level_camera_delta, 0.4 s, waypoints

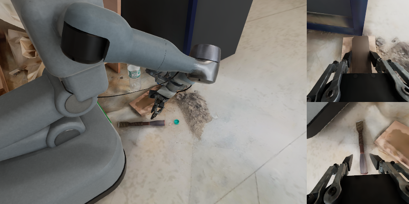R -11 903 725, -46 87 -16, 2 19 98, 54. L 136 947 1057, 45 78 44, 70 0 -71, 49. Camera 993, 0 74 67, 100 0 0

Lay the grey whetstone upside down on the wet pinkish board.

R500509499505492497498 L501508504501500500456
